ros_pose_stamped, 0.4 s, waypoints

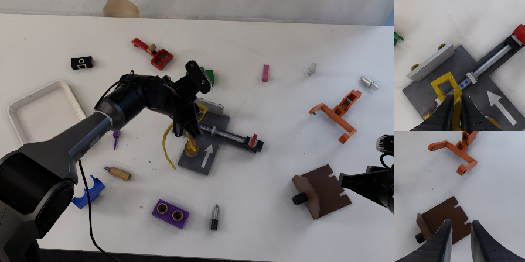R 225 -317 247, 60 -8 -80, -12 -99 1, 17. L 400 26 127, 28 -41 -87, -85 -53 -3, 7. Camera -1 -14 873, 43 4 -90, 6 -100 -2
right_pose: {position: {x: 0.2251, y: -0.3169, z: 0.2470}, orientation: {x: 0.946, y: -0.053, z: 0.318, w: 0.025}}
right_gripper: {position: 0.0170}
left_pose: {position: {x: 0.3997, y: 0.0256, z: 0.1266}, orientation: {x: 0.843, y: -0.473, z: 0.231, w: 0.114}}
left_gripper: {position: 0.0067}

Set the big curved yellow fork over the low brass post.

right_pose: {position: {x: 0.2250, y: -0.3169, z: 0.2468}, orientation: {x: 0.947, y: -0.053, z: 0.317, w: 0.025}}
right_gripper: {position: 0.0162}
left_pose: {position: {x: 0.4035, y: 0.0742, z: 0.1049}, orientation: {x: 0.876, y: -0.417, z: 0.221, w: 0.097}}
left_gripper: {position: 0.0000}
